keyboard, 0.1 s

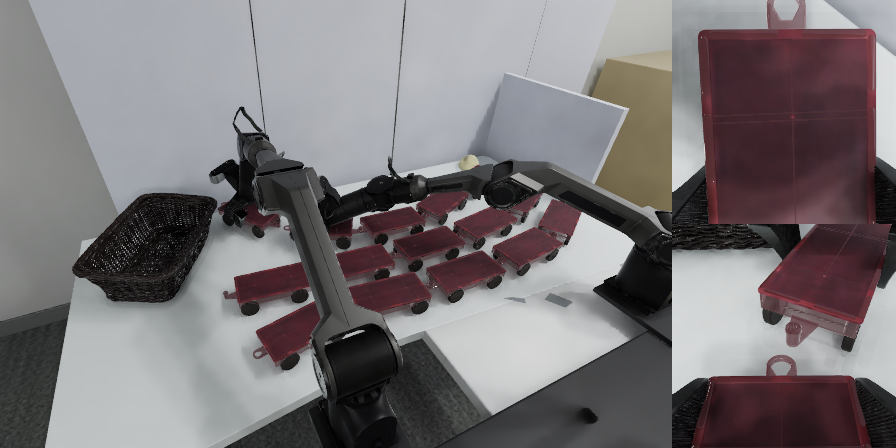R -96 528 731, -90 44 6, 7 1 100, 75. L -229 531 791, -23 95 23, 50 -9 86, 74. Camera 569, 0 58 81, 100 0 0

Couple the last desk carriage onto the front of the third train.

R> x12 L> x12
